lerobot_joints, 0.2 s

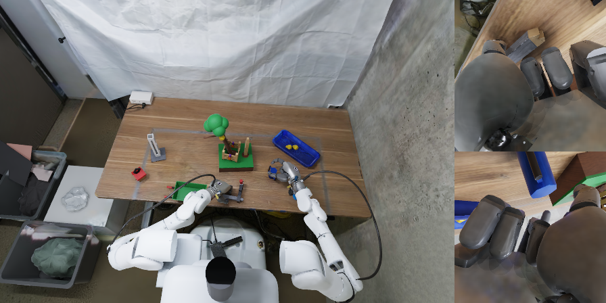R joints -76 -46 -5 -106 -12 7 -2, 511 -204 91, 29 69 -66, -95 29 -12, 50, tips -35 -137 237, -31 -197 238, -7 -141 131, 15 -145 126, 32 -145 125. L joints 60 44 45 -129 58 25 -34, 360 18 16, -6 -17 -98, 99 -14 -4, 35, tips -49 139 238, -49 183 238, -17 134 146, 1 139 144, 16 149 121. Camera -128 5 1299, 51 3 -86, 8 -100 2
{"right_j1.pos": -76.0, "right_j2.pos": -46.4, "right_j3.pos": -5.2, "right_j4.pos": -105.7, "right_j5.pos": -11.9, "right_j6.pos": 7.1, "right_j7.pos": -2.3, "right_grip.pos": 52, "right_thumb_x.pos": -34.9, "right_thumb_y.pos": -136.9, "right_thumb_z.pos": 236.5, "right_index_x.pos": -31.5, "right_index_y.pos": -196.9, "right_index_z.pos": 238.0, "right_middle_x.pos": -6.9, "right_middle_y.pos": -141.1, "right_middle_z.pos": 131.3, "right_ring_x.pos": 15.2, "right_ring_y.pos": -145.0, "right_ring_z.pos": 126.2, "right_little_x.pos": 31.6, "right_little_y.pos": -144.5, "right_little_z.pos": 124.8, "left_j1.pos": 60.1, "left_j2.pos": 44.1, "left_j3.pos": 44.5, "left_j4.pos": -129.4, "left_j5.pos": 58.1, "left_j6.pos": 25.4, "left_j7.pos": -34.4, "left_grip.pos": 37, "left_thumb_x.pos": -49.4, "left_thumb_y.pos": 139.0, "left_thumb_z.pos": 238.2, "left_index_x.pos": -49.0, "left_index_y.pos": 183.4, "left_index_z.pos": 238.5, "left_middle_x.pos": -17.5, "left_middle_y.pos": 134.4, "left_middle_z.pos": 145.9, "left_ring_x.pos": 1.3, "left_ring_y.pos": 138.7, "left_ring_z.pos": 143.6, "left_little_x.pos": 16.3, "left_little_y.pos": 149.2, "left_little_z.pos": 121.1}

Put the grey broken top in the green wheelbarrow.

{"right_j1.pos": -76.0, "right_j2.pos": -46.4, "right_j3.pos": -5.2, "right_j4.pos": -105.7, "right_j5.pos": -11.9, "right_j6.pos": 7.1, "right_j7.pos": -2.3, "right_grip.pos": 56, "right_thumb_x.pos": -34.8, "right_thumb_y.pos": -137.1, "right_thumb_z.pos": 236.5, "right_index_x.pos": -31.4, "right_index_y.pos": -196.6, "right_index_z.pos": 237.9, "right_middle_x.pos": -6.8, "right_middle_y.pos": -141.0, "right_middle_z.pos": 131.4, "right_ring_x.pos": 15.2, "right_ring_y.pos": -145.0, "right_ring_z.pos": 126.2, "right_little_x.pos": 31.6, "right_little_y.pos": -144.5, "right_little_z.pos": 124.9, "left_j1.pos": 60.2, "left_j2.pos": 44.2, "left_j3.pos": 44.5, "left_j4.pos": -129.1, "left_j5.pos": 57.9, "left_j6.pos": 25.1, "left_j7.pos": -33.9, "left_grip.pos": 0, "left_thumb_x.pos": -45.2, "left_thumb_y.pos": 148.7, "left_thumb_z.pos": 235.0, "left_index_x.pos": -45.3, "left_index_y.pos": 172.2, "left_index_z.pos": 235.6, "left_middle_x.pos": -17.5, "left_middle_y.pos": 134.4, "left_middle_z.pos": 145.9, "left_ring_x.pos": 1.3, "left_ring_y.pos": 138.7, "left_ring_z.pos": 143.6, "left_little_x.pos": 16.3, "left_little_y.pos": 149.2, "left_little_z.pos": 121.1}
